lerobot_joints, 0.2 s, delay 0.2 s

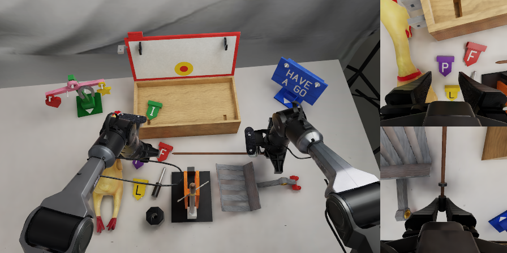R joints 10 118 -81 -1 58 -75, 382 -237 57, 0 -3 -100, 100 -9 1, 14. L joints -18 122 -88 0 57 -5, 409 168 61, 10 -2 -100, -25 -97 0, 58. Camera 94 30 899, 43 -4 -90, -9 -100 0
{"right_j1.pos": 9.9, "right_j2.pos": 117.7, "right_j3.pos": -80.9, "right_j4.pos": -1.5, "right_j5.pos": 58.5, "right_j6.pos": -74.8, "right_grip.pos": 14, "left_j1.pos": -18.0, "left_j2.pos": 121.6, "left_j3.pos": -88.4, "left_j4.pos": -0.2, "left_j5.pos": 57.2, "left_j6.pos": -4.5, "left_grip.pos": 58}

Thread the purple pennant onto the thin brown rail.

{"right_j1.pos": 13.7, "right_j2.pos": 104.5, "right_j3.pos": -75.2, "right_j4.pos": -5.8, "right_j5.pos": 62.6, "right_j6.pos": -57.5, "right_grip.pos": 0, "left_j1.pos": -18.0, "left_j2.pos": 121.6, "left_j3.pos": -88.4, "left_j4.pos": -0.2, "left_j5.pos": 57.2, "left_j6.pos": -4.5, "left_grip.pos": 57}
